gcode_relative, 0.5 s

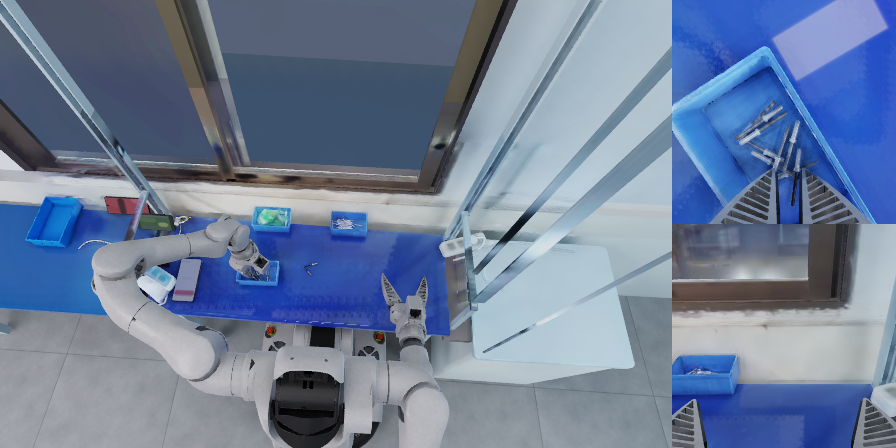R 349 -255 196, 92 1 -39, 0 -100 -2, 119. L 405 264 37, 0 0 -100, -86 51 0, 16. Camera -99 -42 1415, 46 1 -89, 5 -100 1

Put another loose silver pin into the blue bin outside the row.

T2 G91 G1 X8.6 Y-51.9 Z50.6 A-0.2 B0.0 C-4.3 S17.5
